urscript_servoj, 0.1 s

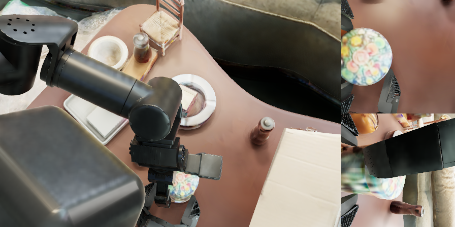R joints 10 -17 63 -67 -13 -35 -52, 261 -45 54, 94 8 -33, 9 -100 0, 81. L joints -62 16 -96 -96 95 67 38, 263 -25 103, 4 -12 -99, -94 -33 0, 82. Camera 86 -119 1135, 30 16 -94, 48 -88 0
servoj([0.1690, -0.2901, 1.1072, -1.1620, -0.2298, -0.6164, -0.8996]) # right
rq_move(6) # right
servoj([-1.0850, 0.2824, -1.6807, -1.6704, 1.6600, 1.1736, 0.6654]) # left
rq_move(0) # left

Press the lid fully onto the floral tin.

servoj([0.1712, -0.2966, 1.1081, -1.1755, -0.2372, -0.5959, -0.8981]) # right
rq_move(54) # right
servoj([-1.0785, 0.2823, -1.6837, -1.6672, 1.6540, 1.1675, 0.6668]) # left
rq_move(49) # left
